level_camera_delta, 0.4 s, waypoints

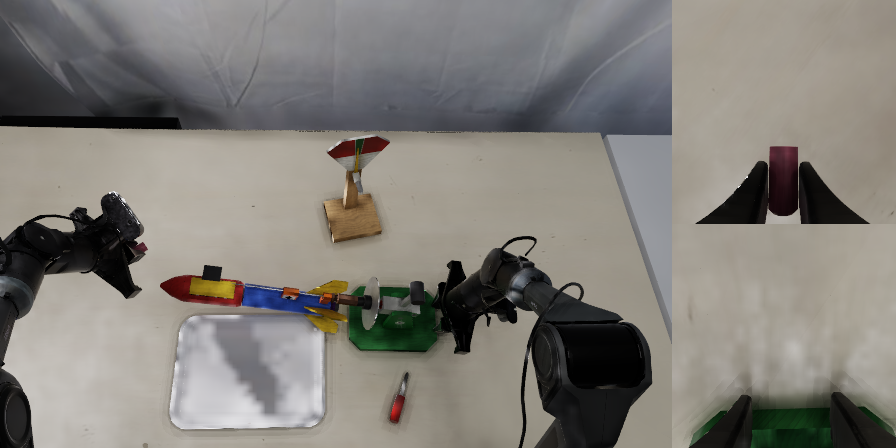R 234 909 308, -24 97 1, -3 0 -100, 40. L -304 790 375, 26 86 43, 62 19 -76, 14. Camera 926, 4 88 48, 100 -4 0

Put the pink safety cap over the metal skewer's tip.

R501500500500500500501 L555446475505538513486
